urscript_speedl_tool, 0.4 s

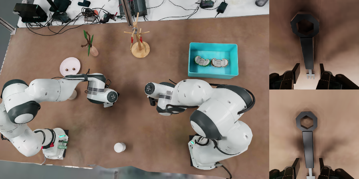R 81 1230 291, 33 94 7, -22 1 97, 44. L -444 1228 347, -50 81 31, -52 0 -85, 44. Camera 1247, -13 95 28, 99 14 0

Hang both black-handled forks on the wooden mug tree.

speedl(in_tool([0.000, 0.000, 0.001, 0.00, 0.00, 0.00]), a=5) # right
rq_move(244) # right
speedl(in_tool([-0.002, 0.000, 0.000, 0.00, 0.00, 0.00]), a=5) # left
rq_move(245) # left
